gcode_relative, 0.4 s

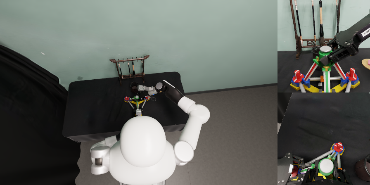R 483 8 169, -3 79 -61, 100 4 0, 34. L 425 9 96, 96 3 -27, 3 -100 0, 22. Camera 0 -2 1267, 44 0 -90, -5 -100 -2

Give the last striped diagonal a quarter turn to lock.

T1 G91 G1 X0.0 Y0.0 Z0.0 A0.0 B0.0 C0.0 S0.0
T2 G91 G1 X-27.2 Y0.9 Z6.5 A0.1 B-0.2 C0.1 S21.8
